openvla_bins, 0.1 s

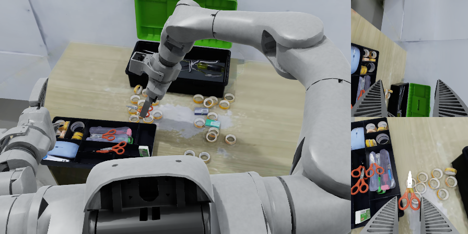R -96 -29 1098, -31 54 78, 31 -72 62, 49. L -325 -35 857, -10 -47 88, -5 -88 -48, 119. Camera 903, 0 -65 -76

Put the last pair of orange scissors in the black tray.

113 133 123 129 122 121 97 128 128 128 128 128 128 253
